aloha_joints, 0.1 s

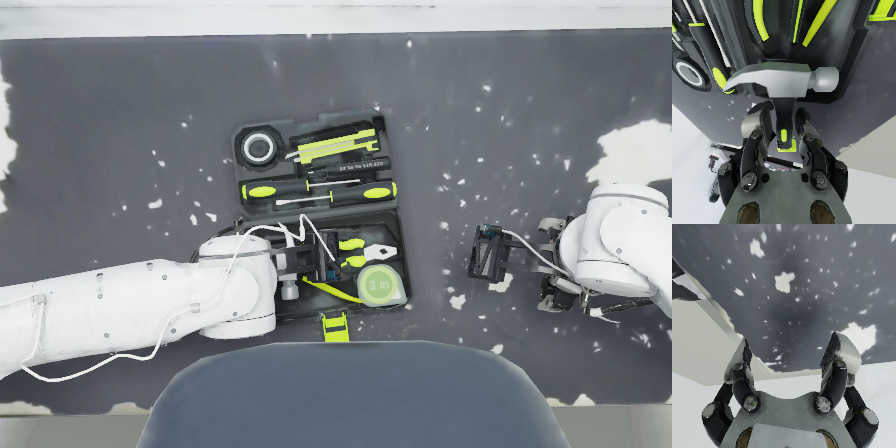R joints 7 -15 -26 -122 -26 -22 68, 286 -301 140, 0 0 -100, 97 -25 0, 100. L joints 30 -57 1 -110 51 -5 -80, 310 102 82, 21 4 -98, -98 -6 -21, 29. Camera 183 -12 1067, 19 -1 -98, -4 -100 0
[0.521, -0.997, 0.011, -1.923, 0.891, -0.081, -1.400, 0.24, 0.126, -0.266, -0.446, -2.134, -0.456, -0.377, 1.188, 0.83]

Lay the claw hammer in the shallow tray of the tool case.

[0.502, -1.106, 0.064, -1.887, 0.911, 0.012, -1.435, 0.00, 0.129, -0.262, -0.446, -2.132, -0.452, -0.381, 1.189, 0.83]
